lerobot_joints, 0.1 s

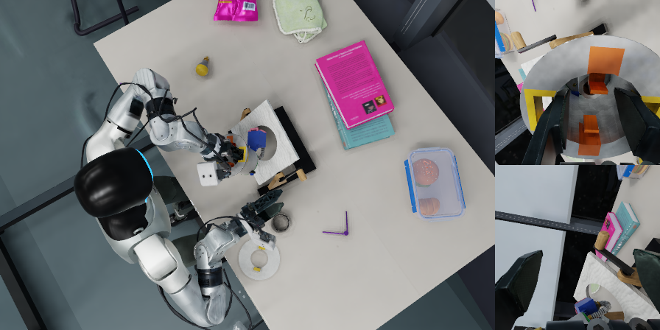R joints -13 -55 34 -53 98 -55 -36, 307 -165 217, 100 3 2, 2 -17 -99, 83. L joints -112 45 -62 -34 -12 70 -73, 266 -18 228, 41 -33 -85, -71 47 -52, 40. Camera 157 -260 1229, 12 20 -97, 85 -53 0
{"right_j1.pos": -13.1, "right_j2.pos": -54.9, "right_j3.pos": 34.3, "right_j4.pos": -52.7, "right_j5.pos": 97.5, "right_j6.pos": -54.8, "right_j7.pos": -36.1, "right_grip.pos": 100, "left_j1.pos": -112.4, "left_j2.pos": 44.9, "left_j3.pos": -61.6, "left_j4.pos": -34.0, "left_j5.pos": -12.0, "left_j6.pos": 69.9, "left_j7.pos": -73.5, "left_grip.pos": 48}

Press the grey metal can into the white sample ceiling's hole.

{"right_j1.pos": -13.1, "right_j2.pos": -54.9, "right_j3.pos": 34.3, "right_j4.pos": -52.7, "right_j5.pos": 97.5, "right_j6.pos": -54.8, "right_j7.pos": -36.1, "right_grip.pos": 100, "left_j1.pos": -112.6, "left_j2.pos": 44.6, "left_j3.pos": -61.9, "left_j4.pos": -33.7, "left_j5.pos": -12.6, "left_j6.pos": 70.0, "left_j7.pos": -73.8, "left_grip.pos": 72}
